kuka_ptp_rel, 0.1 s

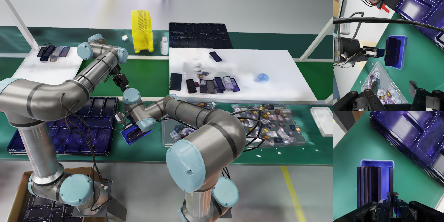R joints 125 -76 112 -139 -90 89, 392 135 117, 17 12 -98, 78 58 21, 8. L joints 77 -66 80 -78 -124 41, 531 172 229, -47 -47 -74, 52 53 -67, 67. Camera -161 -42 1039, 57 -2 -82, 1 -100 3

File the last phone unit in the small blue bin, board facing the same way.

R: PTP_REL {A1 0.06, A2 0.54, A3 0.40, A4 -1.08, A5 -0.17, A6 0.02}
R: GRIP(0.0)
L: GRIP(66.7)
